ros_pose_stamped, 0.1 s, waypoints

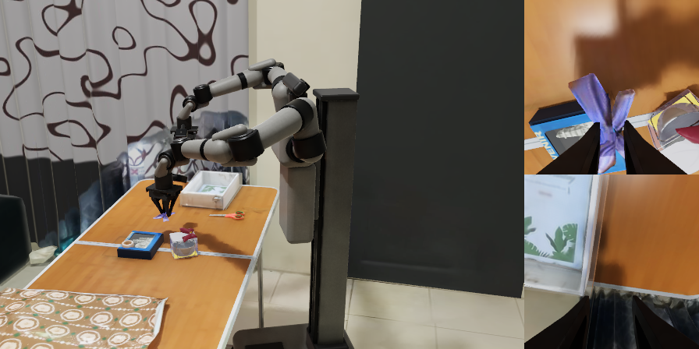R 387 -382 169, 0 1 -100, 99 -17 0, 34. L 470 44 96, -1 1 -100, -83 56 2, 18. Base. Camera 439 1741 838, -16 -93 -34, -99 17 0
right_pose: {position: {x: 0.3874, y: -0.3824, z: 0.1694}, orientation: {x: -0.763, y: -0.646, z: -0.001, w: 0.003}}
right_gripper: {position: 0.0344}
left_pose: {position: {x: 0.4700, y: 0.0440, z: 0.0959}, orientation: {x: 0.471, y: -0.882, z: -0.008, w: 0.001}}
left_gripper: {position: 0.0179}
base: {forward: 0.0000, left: 0.0000, turn_left: 0.000}

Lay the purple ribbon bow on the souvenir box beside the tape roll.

right_pose: {position: {x: 0.3873, y: -0.3824, z: 0.1690}, orientation: {x: -0.762, y: -0.648, z: -0.002, w: 0.003}}
right_gripper: {position: 0.0339}
left_pose: {position: {x: 0.5015, y: 0.0591, z: 0.0935}, orientation: {x: 0.560, y: -0.828, z: 0.002, w: 0.002}}
left_gripper: {position: 0.0127}
base: {forward: 0.0000, left: 0.0001, turn_left: 0.000}
